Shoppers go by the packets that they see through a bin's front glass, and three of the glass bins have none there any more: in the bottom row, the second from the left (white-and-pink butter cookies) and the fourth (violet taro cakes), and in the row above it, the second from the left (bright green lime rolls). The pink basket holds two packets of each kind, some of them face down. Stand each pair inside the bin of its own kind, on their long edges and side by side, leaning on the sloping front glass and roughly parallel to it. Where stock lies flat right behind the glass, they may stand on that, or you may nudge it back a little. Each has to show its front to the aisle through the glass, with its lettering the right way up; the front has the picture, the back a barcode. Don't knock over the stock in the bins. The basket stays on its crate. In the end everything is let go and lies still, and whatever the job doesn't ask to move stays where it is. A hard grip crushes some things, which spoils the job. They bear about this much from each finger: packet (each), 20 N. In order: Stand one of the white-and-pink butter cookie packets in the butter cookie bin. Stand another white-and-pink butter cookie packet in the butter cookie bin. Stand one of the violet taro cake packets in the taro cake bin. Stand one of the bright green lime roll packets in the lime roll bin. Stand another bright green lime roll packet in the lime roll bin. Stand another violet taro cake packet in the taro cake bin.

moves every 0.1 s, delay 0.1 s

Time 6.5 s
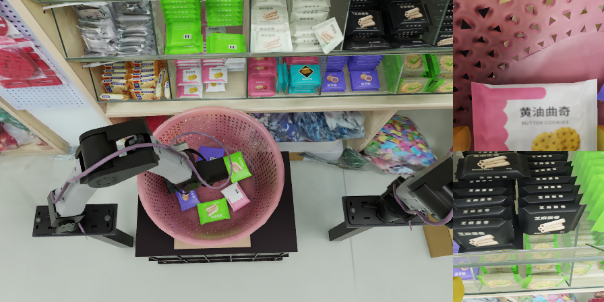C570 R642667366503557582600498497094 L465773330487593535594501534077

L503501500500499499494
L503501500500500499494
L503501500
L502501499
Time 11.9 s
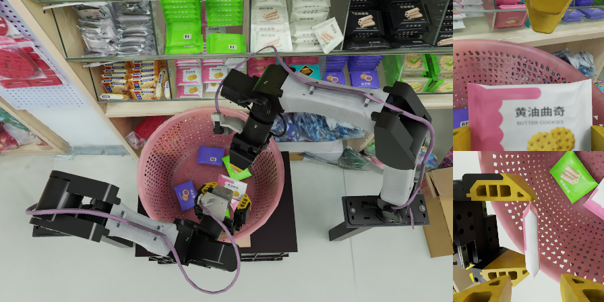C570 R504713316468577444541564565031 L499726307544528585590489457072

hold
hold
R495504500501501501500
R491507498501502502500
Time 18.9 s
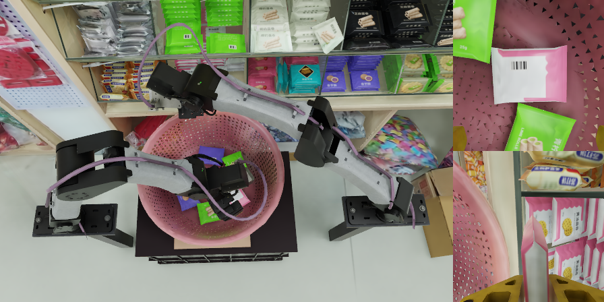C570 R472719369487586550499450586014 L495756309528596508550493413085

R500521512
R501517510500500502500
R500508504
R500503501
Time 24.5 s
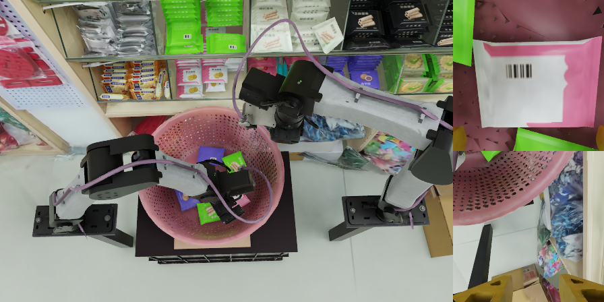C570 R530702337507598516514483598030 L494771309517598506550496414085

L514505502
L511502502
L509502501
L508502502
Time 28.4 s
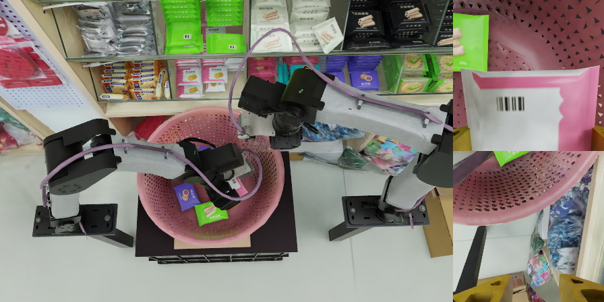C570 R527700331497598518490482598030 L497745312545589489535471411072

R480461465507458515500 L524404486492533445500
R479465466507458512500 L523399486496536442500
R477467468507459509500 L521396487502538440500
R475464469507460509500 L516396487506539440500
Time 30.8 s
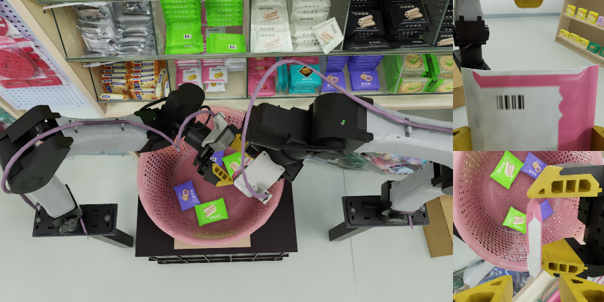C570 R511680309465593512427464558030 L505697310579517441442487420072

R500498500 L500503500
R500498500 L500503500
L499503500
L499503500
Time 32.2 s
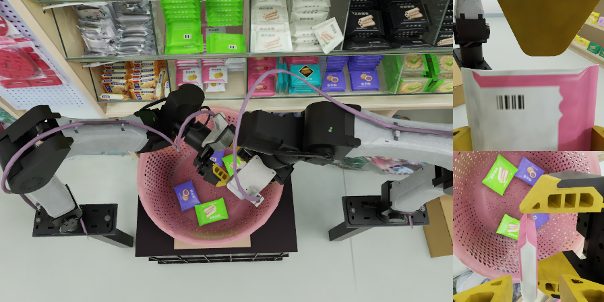C570 R507687310461591513428462558030 L505698310579517441443486419072

R498518503500501497495
R499516503500501496495
R500513503500501496494
R500513503500501496494
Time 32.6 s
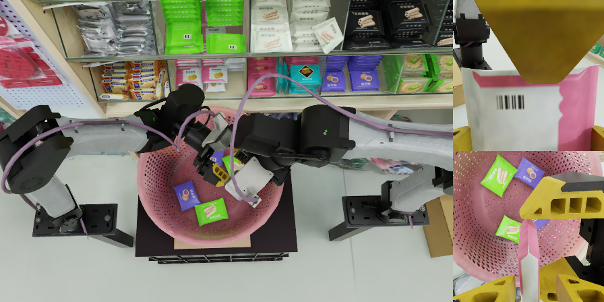C570 R506688310461591513428461558025 L505698310579517441443486419072

R500513503500501496494
R500513503500501496494
R500512503500501496494
R501511502500501497494
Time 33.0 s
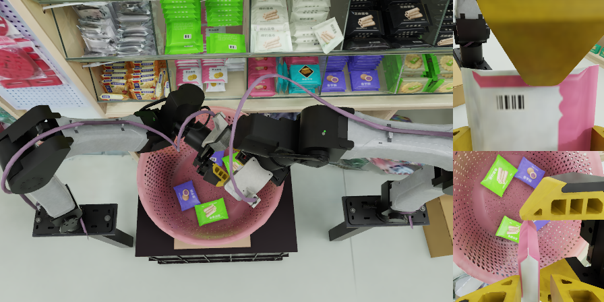C570 R506689310462591512428462558017 L505698310579517441443485419072

R501508502501501498494
R500504502 L501497499
R499501502 L501496499
L501496500
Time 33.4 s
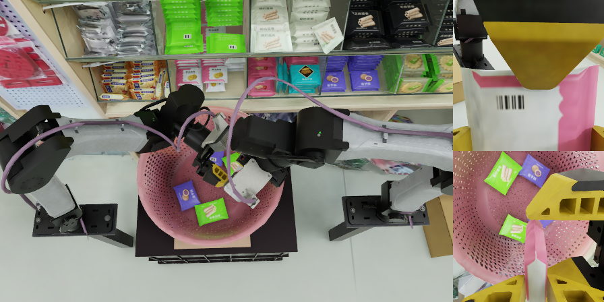C570 R506691310463592512427463558013 L505699310579518441444484419072

L501496500
L501496500
L501496500
L501496500501501499513
L501497500501501499513
L501497500501501499508
R502496498
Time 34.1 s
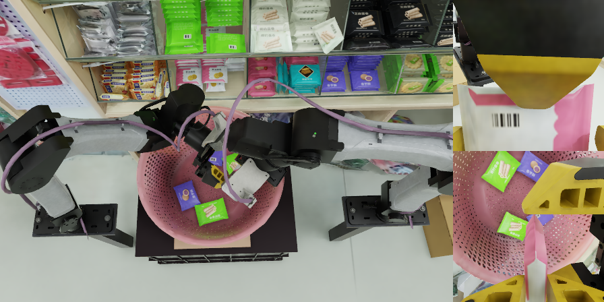C570 R505692311465593515427463558013 L505698310579517441443485419083

R502494497
R502494497
R502494498 L493503501499501502500
R502495498 L486505503498502503500
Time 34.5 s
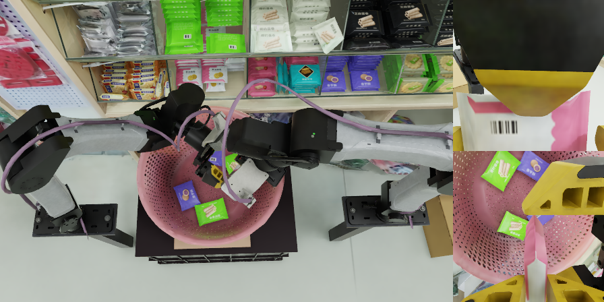C570 R505692311465593515428463558013 L505698310579517441442486419083

R502495498 L475504504496502506500
R502495498 L465502505494502508500
R506493499499501499500 L456501491491502511500
R510492499499502497500 L451504477489503515500
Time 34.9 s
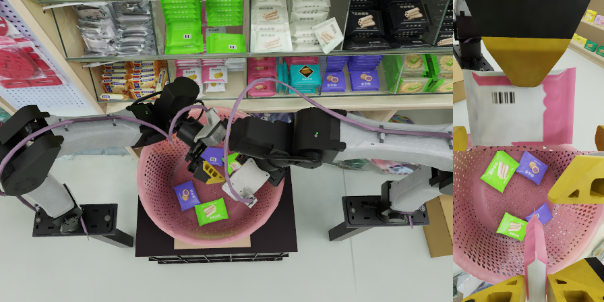C570 R506691311464592514428463558013 L498695312578519440442483420083

R508491509501509496500 L445512455486505519500
R503489519502516496500 L443516443485507522500
R493500539505526496500 L441520436484509523500
R486517556507535493500 L441519434485510522500
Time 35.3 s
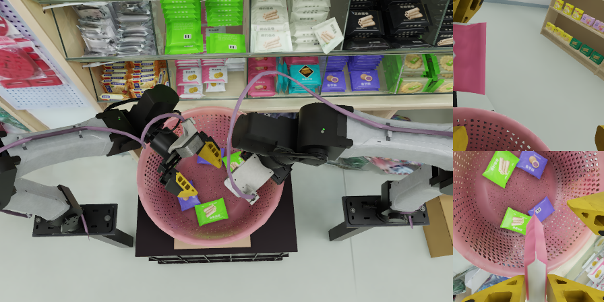C570 R507687313466592516433464564013 L485695301573522435442471424083

R482537568509540491500 L445518442487510519500
R480545573510543491500 L449517449489509517500
R480544575512543495500 L462515463491507514500
R478539577514542499500 L471514473493506512500
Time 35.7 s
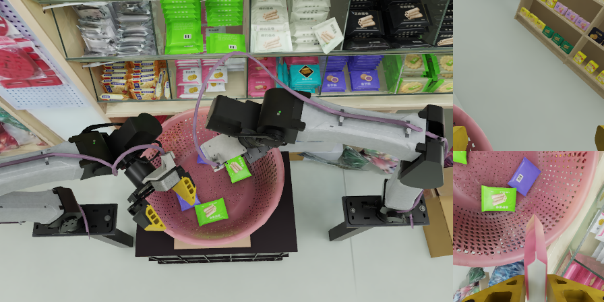C570 R502699334486593533462464585013 L468696281562525425437459434083

R480537575514537501500 L482513484494503511500
R482536573514531502500 L488513491495502509500
R487531565511522501500 L491513494495501508500
R491526558509516500500 L492512495496500507500
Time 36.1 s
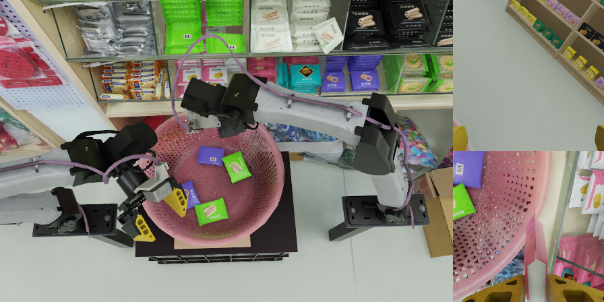C570 R497709353498590544488456589013 L466696279559526424437456436083

R495516545507510500500 L493512495496500506500
R497510534506506500500 L493511496496500506500
R498507520504503499500 L495508497497500505500
R497507513503501498500 L498503498498501503500
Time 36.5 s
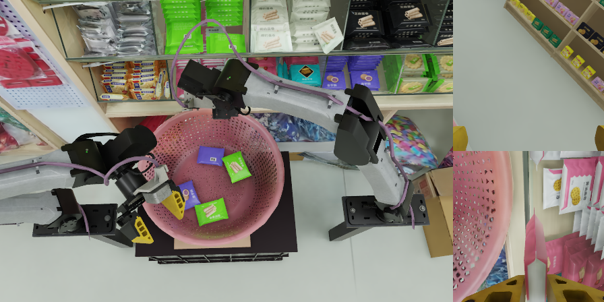C570 R496713366501588548500452588013 L464699278558526423439452437083

R496508509503500497500 L499502498
R497510507502500496500 L499502499
R498511507502500496500
R499511507502500496500
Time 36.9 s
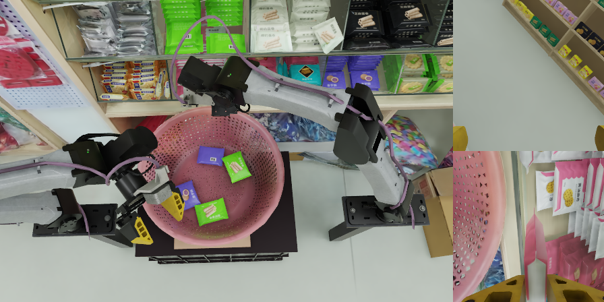C570 R495712367500587549501451587013 L464699277557526422440449438083

R501510505502500496500
R500506503
R500501502
R499499502
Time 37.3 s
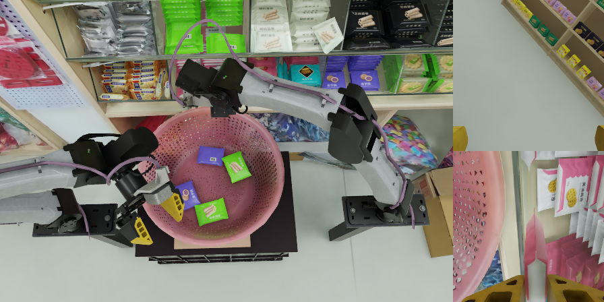C570 R496715368504587550499450587013 L463700277557526422440449439083

hold
hold
hold
hold
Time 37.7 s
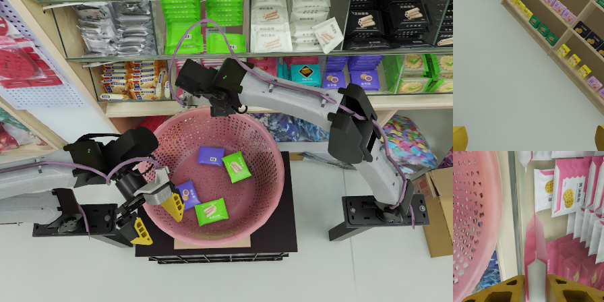C570 R495715368504586550499450586013 L463700277557526422439449439083

R498501501
R496503502500501501500
R495508506500501502500
R494513508500500502500
R496520510
R499527511
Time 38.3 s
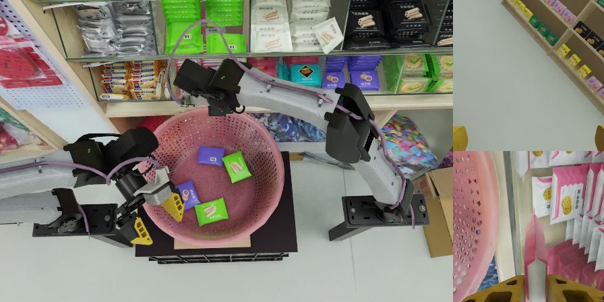C570 R493717370502586551500449586013 L463700277557526422439449439083

R503531509
R504533507498500498500
R503526504
R502519502
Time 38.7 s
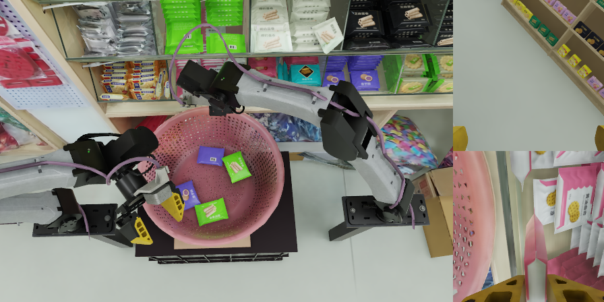C570 R494723373503586551500449586013 L464699277557526422439450439083

R503512500
R503509499
R503507499498501499518
R503506499498501499518
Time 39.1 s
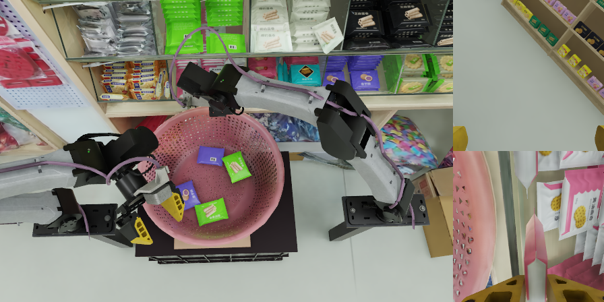C570 R494726374502586552500448586019 L464699277557526422439450439083

R504506498497501499511
R504506498
R503505498
R502504497
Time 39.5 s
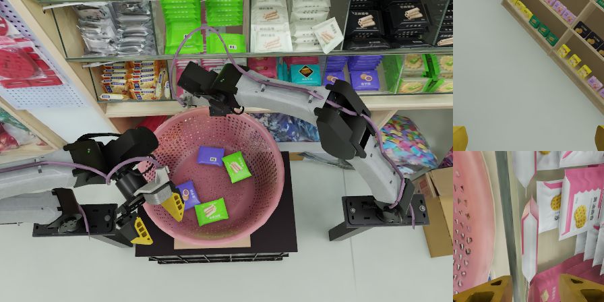C570 R494726374503586551500449586030 L464699277557526422439450439083

R504499493 L503510505502495507506
R506493489497501497500 L505519510505491515506
R505483476497502499500 L508536522510483527508
R503472466497502501500 L510548532514478536505
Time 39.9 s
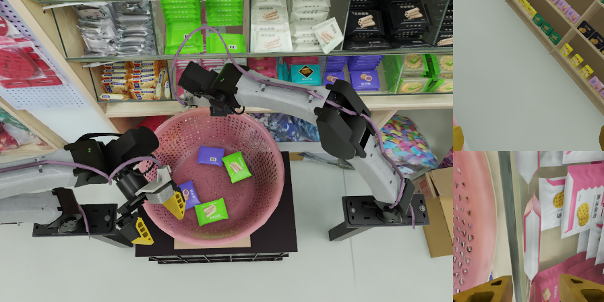C570 R497727372506587549500451587030 L465702279558533426447446435091

R504460453496502507500 L508558542519474543500
R509448442495501513500 L504563548523472546500
R528438440493503519500 L498564554528472547500
R540435443491504523500 L493563558532472547500
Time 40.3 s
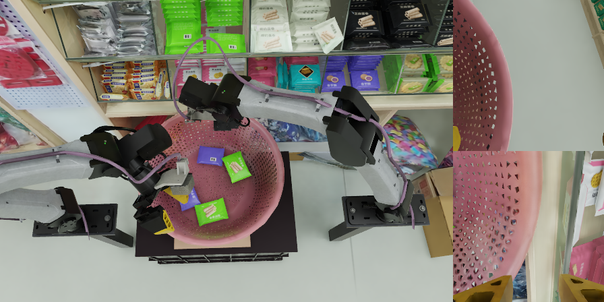C570 R501720356503590543501457590030 L469717291553567447487445418093

R546441451491505524500 L491559561535474545500
R545450457493505524500 L490555563537475542500
R533464468495503520500 L492553556534480533500
R523474477497502516500 L493552549531483526500
